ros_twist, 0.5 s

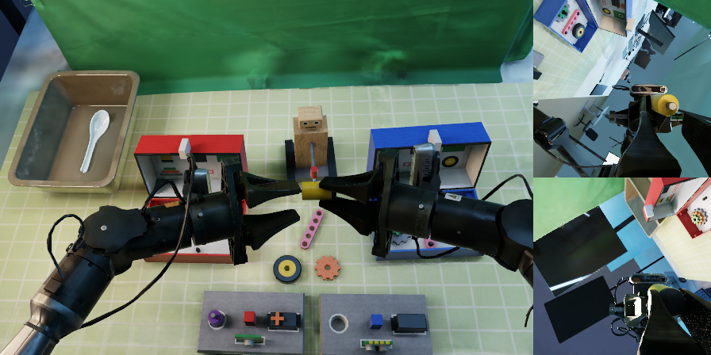R 271 -21 325, 34 91 -22, -53 -1 -85, 24. L 255 36 328, 35 -91 -23, 53 -1 85, 37. Camera -2 5 851, 49 10 -87, 5 -100 -8

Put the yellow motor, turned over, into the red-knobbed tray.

right_twist: {linear: {x: 0.000, y: 0.000, z: 0.000}, angular: {x: 0.00, y: 0.00, z: 0.00}}
right_gripper: {position: 0.000}
left_twist: {linear: {x: 0.010, y: -0.023, z: -0.006}, angular: {x: 0.00, y: 0.00, z: 0.00}}
left_gripper: {position: 0.037}
